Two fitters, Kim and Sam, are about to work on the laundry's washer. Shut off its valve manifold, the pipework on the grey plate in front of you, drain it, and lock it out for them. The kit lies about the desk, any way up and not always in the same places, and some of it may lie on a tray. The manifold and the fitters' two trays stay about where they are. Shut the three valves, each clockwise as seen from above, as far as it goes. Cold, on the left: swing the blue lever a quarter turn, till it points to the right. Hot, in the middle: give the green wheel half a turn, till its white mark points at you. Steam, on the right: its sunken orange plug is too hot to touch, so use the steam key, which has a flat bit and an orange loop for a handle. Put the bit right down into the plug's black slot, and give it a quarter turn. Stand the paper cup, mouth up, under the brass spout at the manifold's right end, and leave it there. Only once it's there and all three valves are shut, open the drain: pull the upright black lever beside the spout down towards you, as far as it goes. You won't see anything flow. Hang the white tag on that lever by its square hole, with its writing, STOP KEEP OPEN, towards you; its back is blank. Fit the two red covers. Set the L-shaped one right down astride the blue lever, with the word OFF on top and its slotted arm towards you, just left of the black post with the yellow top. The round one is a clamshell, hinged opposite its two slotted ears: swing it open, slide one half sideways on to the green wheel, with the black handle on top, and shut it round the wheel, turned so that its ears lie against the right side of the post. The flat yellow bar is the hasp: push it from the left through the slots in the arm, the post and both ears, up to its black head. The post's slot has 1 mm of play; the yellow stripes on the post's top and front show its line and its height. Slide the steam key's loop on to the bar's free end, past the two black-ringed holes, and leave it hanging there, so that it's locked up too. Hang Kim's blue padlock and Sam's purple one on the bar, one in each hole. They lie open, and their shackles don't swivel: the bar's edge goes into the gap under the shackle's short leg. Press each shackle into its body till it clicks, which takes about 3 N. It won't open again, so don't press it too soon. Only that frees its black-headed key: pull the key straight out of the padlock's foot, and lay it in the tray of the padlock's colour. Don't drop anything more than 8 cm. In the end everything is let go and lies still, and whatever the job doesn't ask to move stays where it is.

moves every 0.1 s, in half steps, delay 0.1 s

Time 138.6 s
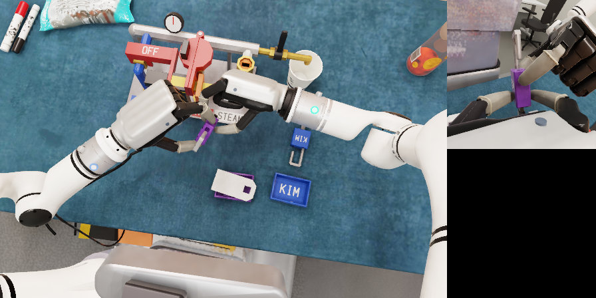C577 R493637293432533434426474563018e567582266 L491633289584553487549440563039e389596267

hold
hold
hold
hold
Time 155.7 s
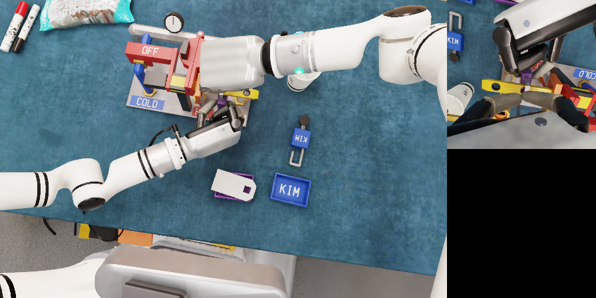C577 R500641312501600500400501498000e557553274 L498658312510526596600498491017e399612259

R493480505 L501520492
R493486505 L501518492
R494490503 L501518492
R494490503 L501518492
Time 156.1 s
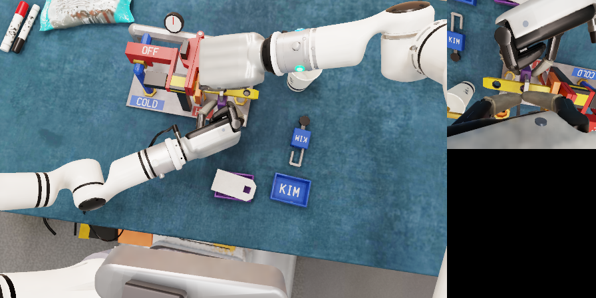C577 R499640312501600500400501498000e557552274 L498658312509526596600498491017e399612259

R494490503 L501518492
R492492503 L501510494
R494494501 L500506496
R496496500 L500504498
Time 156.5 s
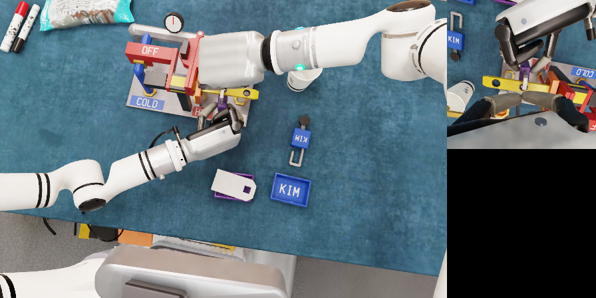C577 R499639313500600500400500498000e557551274 L498660311510528596600499490017e400612259

hold
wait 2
L500500500500500502518
L500500500500500500518
L498500502500500500510
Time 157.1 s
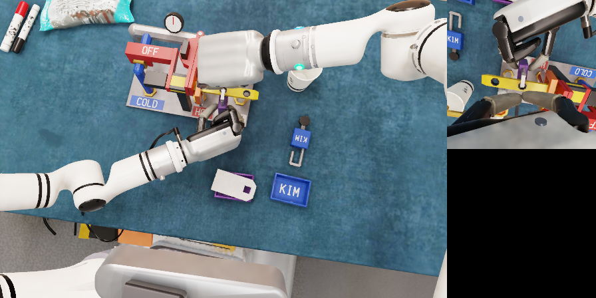C577 R499639313500600500400500498000e557551274 L498661311510528596599500490020e400612259

L498500502502500502505
hold
hold
hold
